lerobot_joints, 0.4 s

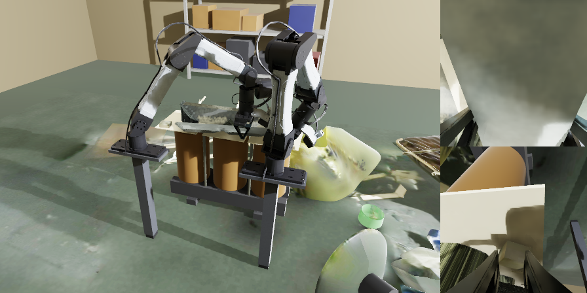R joints -20 86 37 -36 -27 82, 239 -254 445, 23 40 -88, -96 21 -15, 27. L joints -57 124 93 -56 -6 33, 243 -94 450, 12 2 -99, -99 0 -12, 75. Camera -820 -340 986, 83 28 -49, 32 -95 0
{"right_j1.pos": -19.8, "right_j2.pos": 85.7, "right_j3.pos": 36.8, "right_j4.pos": -36.0, "right_j5.pos": -27.4, "right_j6.pos": 81.8, "right_grip.pos": 27, "left_j1.pos": -57.1, "left_j2.pos": 124.4, "left_j3.pos": 93.3, "left_j4.pos": -56.2, "left_j5.pos": -6.1, "left_j6.pos": 32.6, "left_grip.pos": 76}

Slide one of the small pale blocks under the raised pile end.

{"right_j1.pos": -10.3, "right_j2.pos": 83.7, "right_j3.pos": 33.1, "right_j4.pos": -30.5, "right_j5.pos": -27.4, "right_j6.pos": 94.6, "right_grip.pos": 11, "left_j1.pos": -57.2, "left_j2.pos": 124.6, "left_j3.pos": 93.4, "left_j4.pos": -56.2, "left_j5.pos": -6.5, "left_j6.pos": 32.9, "left_grip.pos": 36}
